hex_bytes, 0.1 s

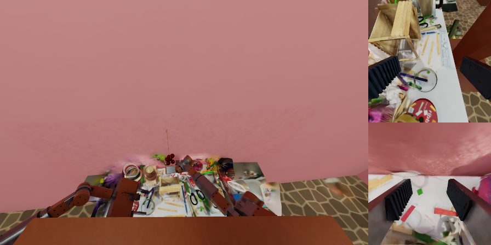R -38 853 466, -6 87 49, 99 -1 12, 51. L -200 742 216, 71 70 4, 5 0 -100, 88. Base. Camera 879, 0 66 75, 100 -1 0

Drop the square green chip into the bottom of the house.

7F17FE815800800800699800800800800800800000800800800
